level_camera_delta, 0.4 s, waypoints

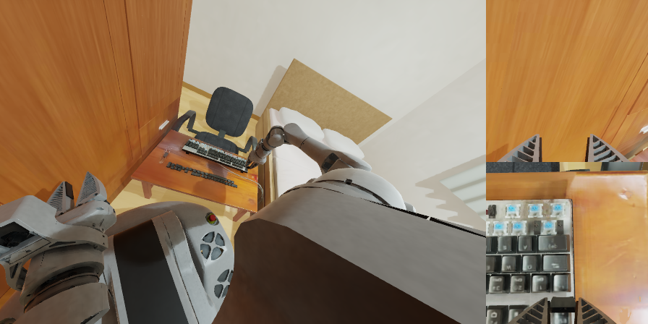R 307 618 598, 3 98 21, 99 0 -12, 20. L -251 402 184, -55 36 75, 70 -30 65, 35. Base. Head -43 54. Camera 687, 29 67 68, 92 -40 0

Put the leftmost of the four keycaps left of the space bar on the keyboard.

R498482501501500501497 L501500500500500500501 B500500499
